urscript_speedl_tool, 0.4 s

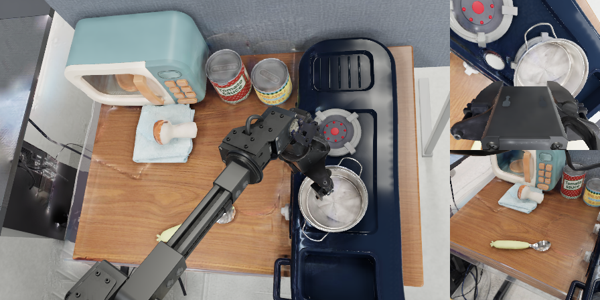R -45 639 177, 11 98 -15, 61 -18 -77, 47. Camera 741, -25 91 33, 97 26 0

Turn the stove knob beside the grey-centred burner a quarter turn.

speedl(in_tool([-0.155, 0.029, -0.010, 0.16, -0.14, 1.35]), a=5)
rq_move(0)
